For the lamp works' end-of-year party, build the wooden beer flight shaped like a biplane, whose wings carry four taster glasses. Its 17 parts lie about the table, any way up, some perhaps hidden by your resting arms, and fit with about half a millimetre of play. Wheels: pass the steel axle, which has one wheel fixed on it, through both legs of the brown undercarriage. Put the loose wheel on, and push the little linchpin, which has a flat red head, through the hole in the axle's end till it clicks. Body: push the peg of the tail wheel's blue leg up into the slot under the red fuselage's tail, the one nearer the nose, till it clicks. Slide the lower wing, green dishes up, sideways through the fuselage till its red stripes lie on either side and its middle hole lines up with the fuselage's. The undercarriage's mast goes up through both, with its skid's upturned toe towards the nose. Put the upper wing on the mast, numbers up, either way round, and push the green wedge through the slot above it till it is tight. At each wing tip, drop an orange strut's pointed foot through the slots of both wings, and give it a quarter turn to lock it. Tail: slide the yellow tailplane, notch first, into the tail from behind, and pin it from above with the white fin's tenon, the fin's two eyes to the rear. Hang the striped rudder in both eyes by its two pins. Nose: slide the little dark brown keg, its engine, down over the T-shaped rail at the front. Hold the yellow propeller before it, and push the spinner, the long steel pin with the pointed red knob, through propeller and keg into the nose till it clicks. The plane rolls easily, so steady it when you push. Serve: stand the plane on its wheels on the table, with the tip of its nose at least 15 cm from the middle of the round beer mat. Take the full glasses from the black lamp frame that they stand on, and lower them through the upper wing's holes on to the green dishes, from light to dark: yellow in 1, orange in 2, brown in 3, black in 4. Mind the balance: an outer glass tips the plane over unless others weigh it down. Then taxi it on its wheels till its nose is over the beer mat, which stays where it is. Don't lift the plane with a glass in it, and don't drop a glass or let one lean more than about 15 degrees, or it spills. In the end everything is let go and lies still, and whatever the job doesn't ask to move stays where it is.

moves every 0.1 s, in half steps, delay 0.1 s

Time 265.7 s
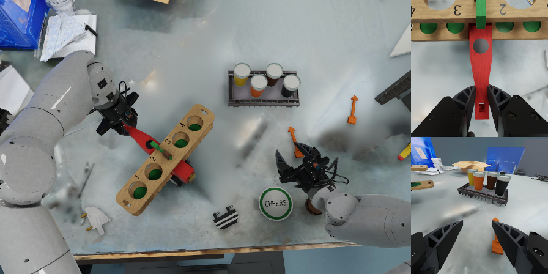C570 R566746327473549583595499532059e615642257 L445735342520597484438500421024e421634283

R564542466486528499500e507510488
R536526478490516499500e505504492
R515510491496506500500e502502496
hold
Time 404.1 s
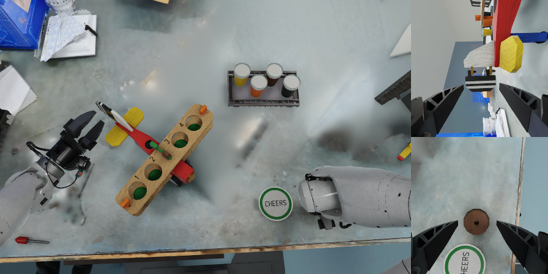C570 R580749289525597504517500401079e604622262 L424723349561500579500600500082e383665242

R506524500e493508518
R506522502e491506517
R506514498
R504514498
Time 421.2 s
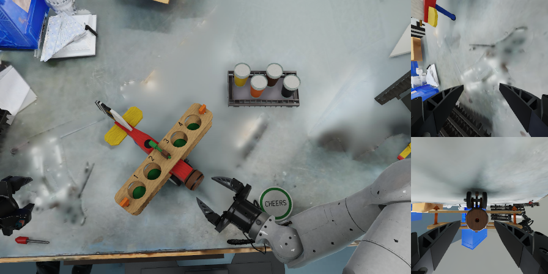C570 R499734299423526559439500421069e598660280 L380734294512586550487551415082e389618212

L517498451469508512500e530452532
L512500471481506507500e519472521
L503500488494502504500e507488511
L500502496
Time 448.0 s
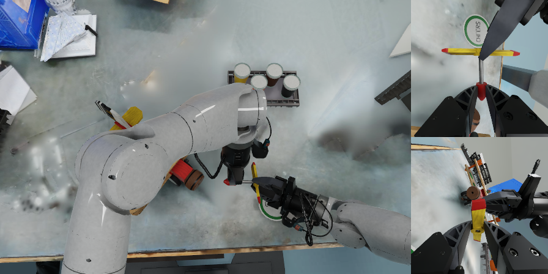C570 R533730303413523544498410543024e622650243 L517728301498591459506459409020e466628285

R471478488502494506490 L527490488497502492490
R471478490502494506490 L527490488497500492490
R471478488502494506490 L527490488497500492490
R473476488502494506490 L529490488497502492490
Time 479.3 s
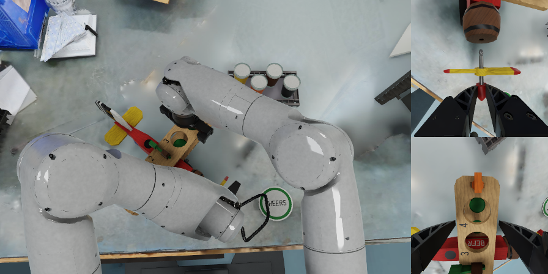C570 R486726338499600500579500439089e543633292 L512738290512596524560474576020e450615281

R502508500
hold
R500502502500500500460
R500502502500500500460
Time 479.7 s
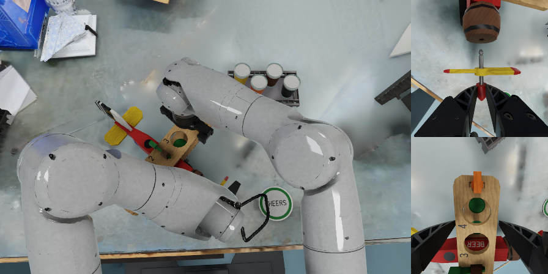C570 R486727338500600499579500439076e543633292 L512738290512596524560474576020e450615281

R500500500500500500460
R500500500500500500460
R500500500500500500460
R500500500500500500460
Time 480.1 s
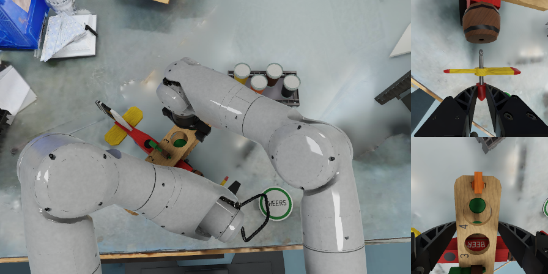C570 R486727338499600499579500439074e543633292 L512738290512596524560474576020e450615281

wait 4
L498500504
L494500506
L491500507
L491500507
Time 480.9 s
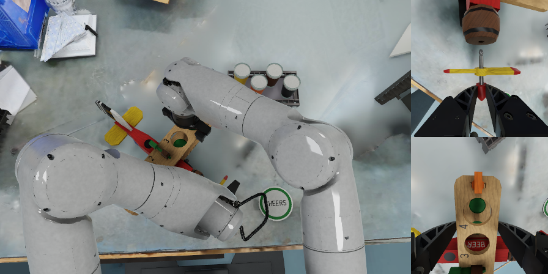C570 R486727338499600499579500439074e543633292 L511738291512596524560474576020e450615281

L491500507502500502490e509486491
L491498507e511486491
L494500504
L494500502
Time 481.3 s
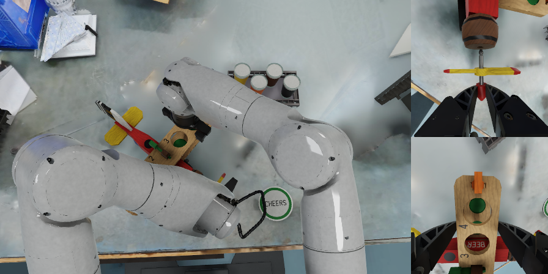C570 R486727338499600500579500439074e543633292 L510738292511596525560474576020e450613280

L496500502
L494500504
L494500506
L496500504
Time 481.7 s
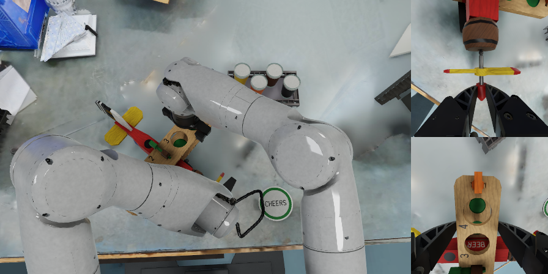C570 R486727338499600500579500439074e543633292 L509738293511596524560474576020e450613279

L496500504
L496500504
L496500504
L496500502
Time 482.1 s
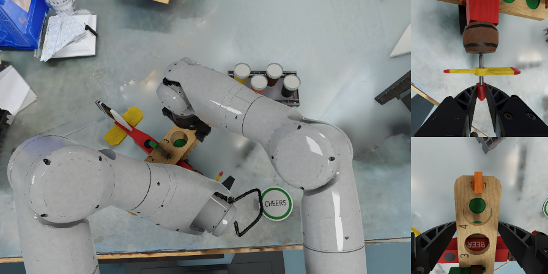C570 R486727338499600500579500439074e543633292 L508738293511596524560474576020e449613279

L496500504
L496500504
L496500504
L496500504
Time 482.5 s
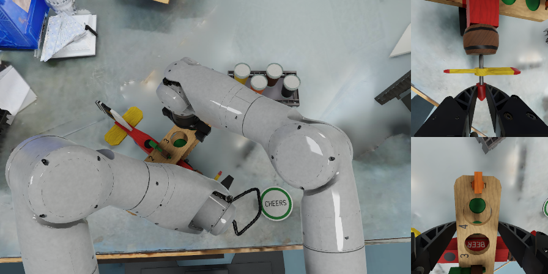C570 R486727338499600500579500439074e543633292 L507738294511596524560474576020e449613279

L496500504
L496500504
L496500504
L496500504
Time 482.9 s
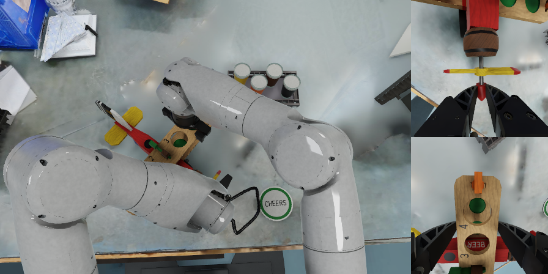C570 R486727338499600500579500439074e543633292 L507738294511596524560474576020e448612279

hold
hold
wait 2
L496500504
L494500506
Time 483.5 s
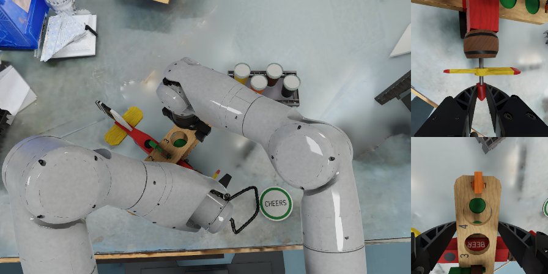C570 R486727338499600500579500439074e543633292 L506738295511596524560474576020e448612279

L491500507
L492500505
L492500505
L494500506
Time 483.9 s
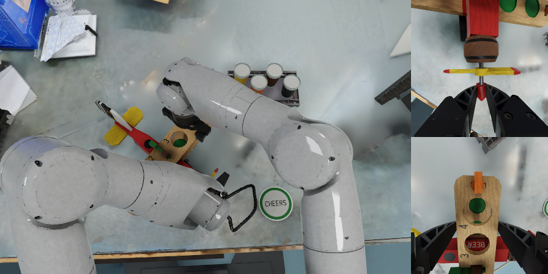C570 R486727338499600500579500439074e543633292 L505738296511596524560474576020e447612279

L496500504
L496500504
L496500504
L496500504
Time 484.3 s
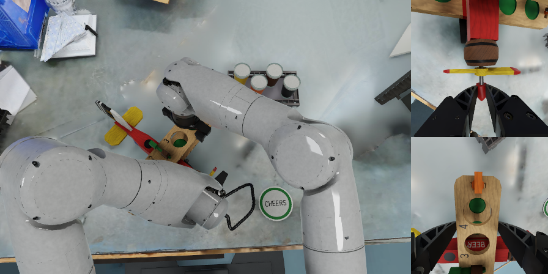C570 R486727338499600500579500439074e543633292 L504738297511596524560474576020e446612278

L496500504
L494500506
L494500506
L496500506
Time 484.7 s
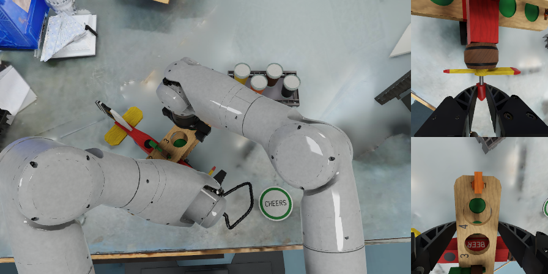C570 R486727338499600500579500439074e543633292 L503738297511596524560474576020e446611278

L496500504
L496500506
L494500506
L496500504
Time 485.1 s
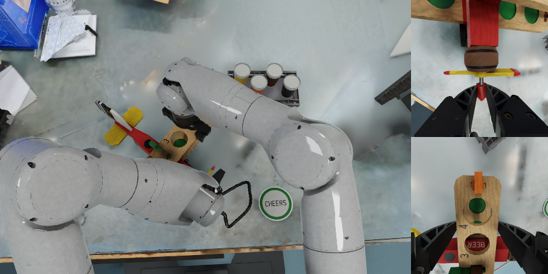C570 R486727338499600500579500439074e543633292 L502738298511596524560474576020e445611278

L496500504
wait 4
L498500502
L498500504
L496500504
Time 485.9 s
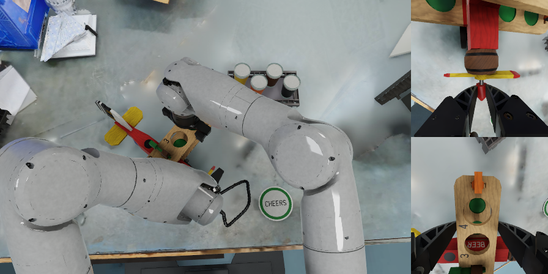C570 R486727338499600500579500439074e543633292 L502738298511596524560474576020e445611278

L496500504
L494500506
L496500504
L496500504
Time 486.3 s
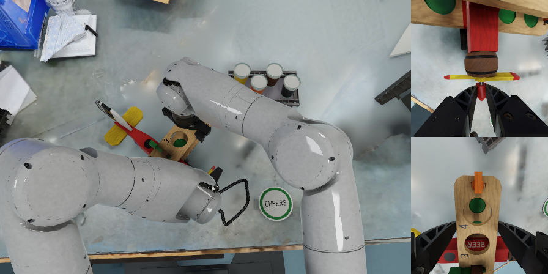C570 R486727338499600500579500439074e543633292 L501738299511596524560474576020e444611278

L496500504
L494500506
L494500506
L494500506
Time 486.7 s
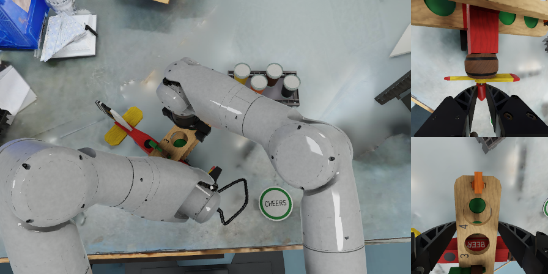C570 R486727338499600500579500439074e543633292 L500738299511596524560474576020e444611277

L496500506
L494500506
L496500504
hold
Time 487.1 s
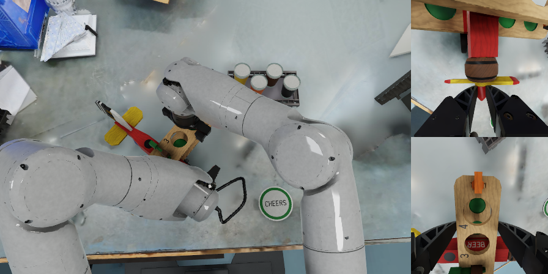C570 R486727338499600500579500439074e543633292 L499738300511596524560474576020e443611277

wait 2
L500500502500498500514
L500500502500498500513
L500500500500498500511
hold
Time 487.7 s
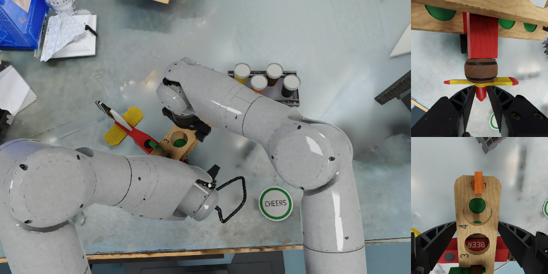C570 R486727338499600500579500439074e543633292 L499737300511596524559474576031e443611277

hold
hold
L500488496
L499478492
L498478496
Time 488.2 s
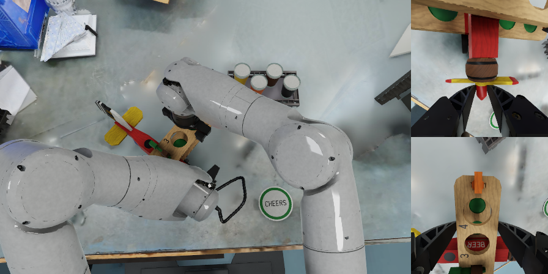C570 R486727338499600500579500439074e543633292 L499736300511596524559474576031e442609276

L496478496
L496474494
L498478496
L498476496500502500529
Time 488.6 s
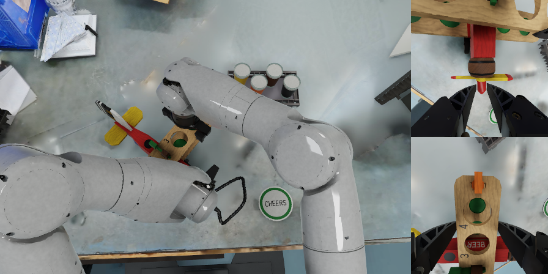C570 R486727338499600500579500439074e543633292 L498731299511596524559474576031e441606273

L498474494500500500529
L500480498502500500517
L500492500
hold
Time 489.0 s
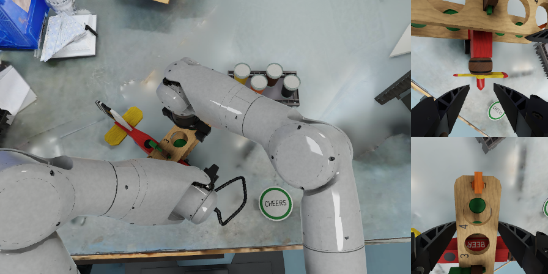C570 R486727338499600500579500439074e543633292 L498728298511596525559474576059e439604271

hold
hold
R500500500500500500514
R500500500500500500513
R500500500500500500511
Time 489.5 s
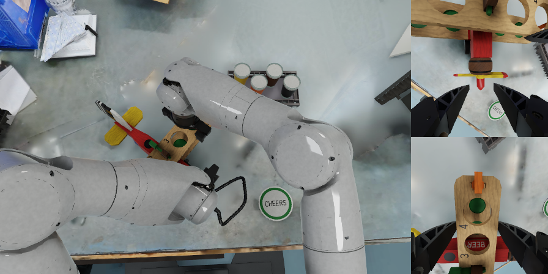C570 R486727338499600500579500439085e543633292 L498728298511596525559474576059e439604271

hold
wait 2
R500490500
R500480500
R500472502
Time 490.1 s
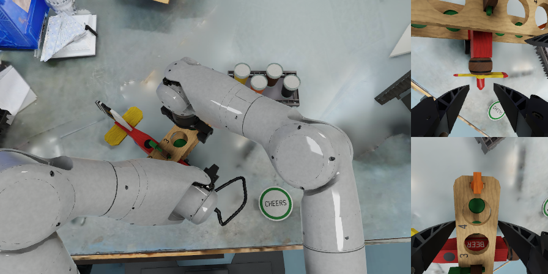C570 R486726338500600499579500439085e543633292 L498728298511596525559474576059e439604271

R498470500
R498472500
R498474500
R498484500
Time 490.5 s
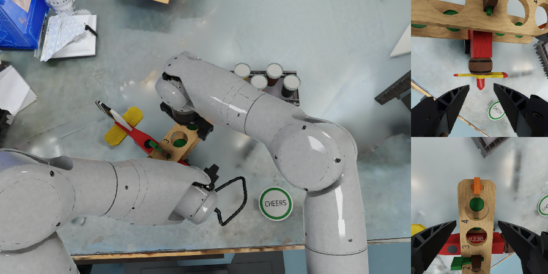C570 R486721338500600499579500439085e544630291 L498728298511596525559474576059e439604271

R498494500
hold
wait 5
R500492502500504500500 L496492500
R502486502500510500500 L494484500
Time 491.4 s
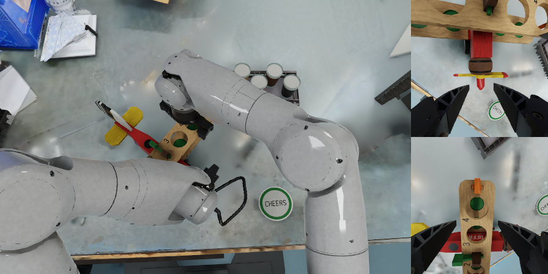C570 R486720338500600499579500438085e545629291 L498727298510596525559474576059e439603270

R507482509500516502500 L490480503
R513482511502516502500 L484478505
R515484511502516502500 L480480505
R513488511500516504500 L480482505
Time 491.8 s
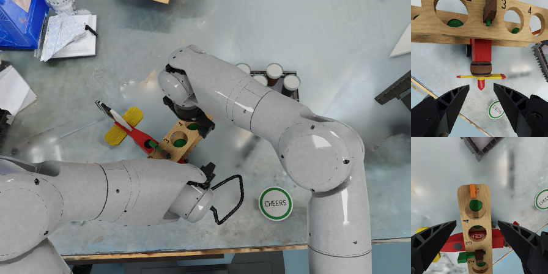C570 R488716340498600500571501430085e547628291 L495723298510596525560474576059e436601267

R515492513500516504500 L477484506
R519492515502518502500 L476484506
R519490515502518502500 L474484506
R513494511500512502500 L482488505
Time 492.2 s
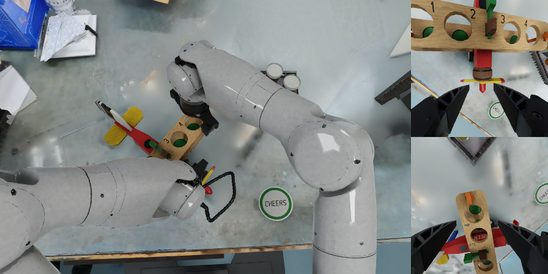C570 R491714342496600500562503422085e549627290 L490720299510596524560474576059e432599263

R515498511500512502500e502492496 L482488505
R519498513500516502500e506490496 L478488504
R527496518502518500500 L474488506
R523498516502518500500 L474488506
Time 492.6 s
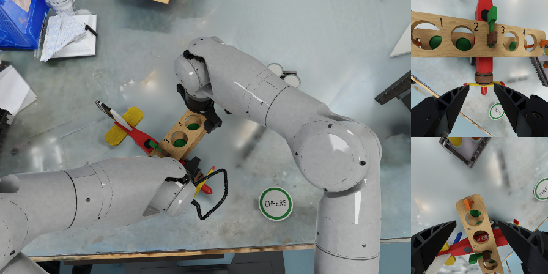C570 R494713344494600501554504416085e551626290 L486718300510596525560474576059e428598260

R517500511500512500500 L480490503
R517500511500512502500 L480490503
R521500515500516502500 L478490504
R523500516500518502500 L474490506
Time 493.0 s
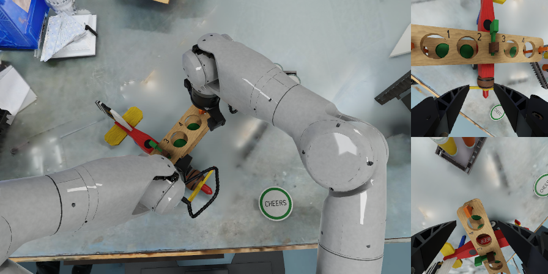C570 R497713347493600501545504411085e554626290 L481716301510596525560474576059e425597256

R523500516500518502500 L474490506
R519502513500512500500 L480492503
R517502513502512500500 L480492503
R519502513502516502500 L476492504
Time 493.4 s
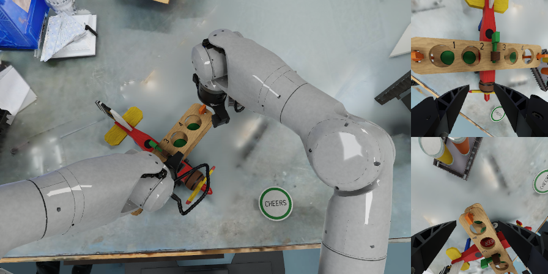C570 R500712349491600503536505407085e557626290 L476714302510596525560474576059e421597253

R523502514500518502500 L474490506
R523502516500518502500 L474490506
R517502513500512502500 L482492505
R519504511500514502500 L482492505
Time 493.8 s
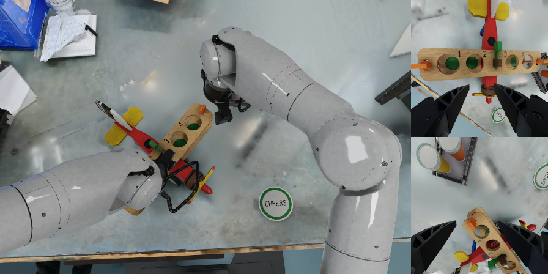C570 R504712352490599504526506404085e559626290 L472713303510596525559474576059e418596249

R521504513500516502500 L476492504
R523504514500518502500 L472490506
R523504516500518502500 L474490506
R519504511500512500500 L481492507
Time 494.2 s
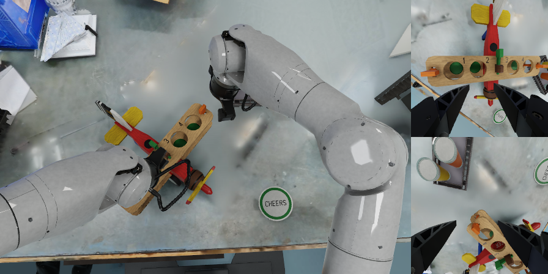C570 R507712354488599505514506401085e562627290 L466711304510596524560474576059e415596246

R519506511500512500500 L479494507
R519506513500516502500 L476492506
R523506516500518502500 L474490506
R525506516500518502500 L474490506
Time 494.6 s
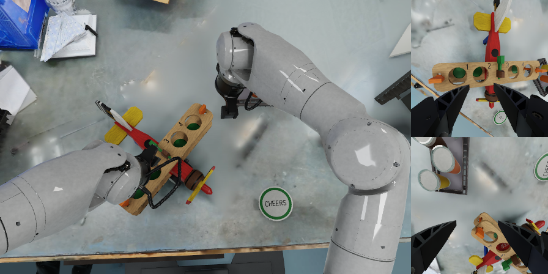C570 R511712356487599506504507400085e564627290 L462710305510596524560474576059e413597243

R519504511500514500500 L480494505
R519504511500514500500 L479494507
R519506513500516502500 L476492506
R523506516500518502500 L474492506
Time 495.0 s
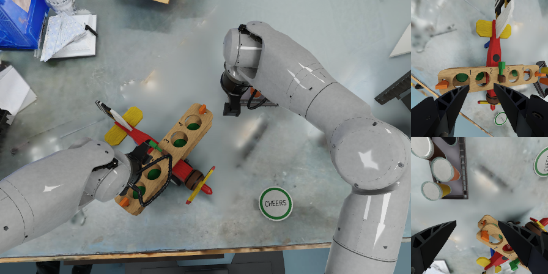C570 R514712359487599507493507400085e566628290 L457708306510596524560474576059e410597240

R523506516500518502500 L474492506
R515504511500512502500 L480494505
R515504511500512502500 L479494507
R517504513500516502500 L476494506
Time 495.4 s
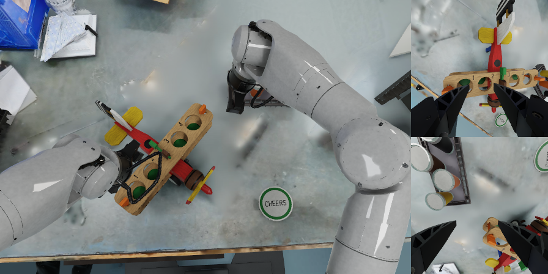C570 R517713361486599509483506402085e568629290 L452707307510596524560474576059e408598237

R521506515502518502500 L472492506
R521506515502518502500 L472492506
R515504509500512502500 L480494505
R515506509498512502500 L480496505
